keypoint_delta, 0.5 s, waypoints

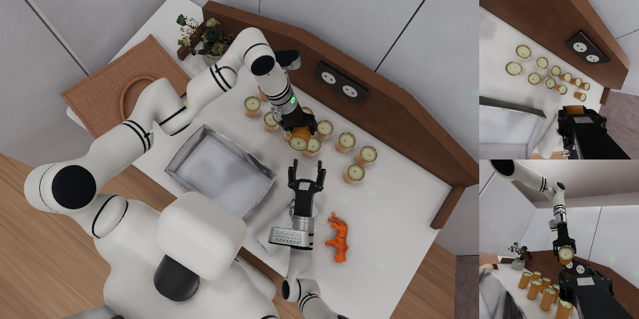R 172 923 247, 11 -17 98, 91 -37 -17, 60. L 158 900 336, 40 91 -15, 89 -42 -17, 48. Camera 1118, -1 96 27, 100 1 0

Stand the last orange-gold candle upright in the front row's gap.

R484501497482482497488471496 L500500500490505502510495498
